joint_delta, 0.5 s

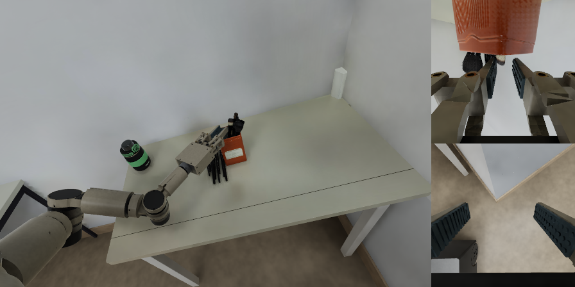R joints 117 -88 68 83 -11 -59 -154, 450 -433 -202, 41 -2 -91, -1 -100 2, 76. L joints 17 51 -3 -99 43 61 70, 694 360 160, 99 -7 -11, 7 100 -3, 21. Base. Head 32 50. Camera 297 22 624, 51 49 -70, 47 -84 -25

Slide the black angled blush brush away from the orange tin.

L564483470369489591501532 B500500500 E499500
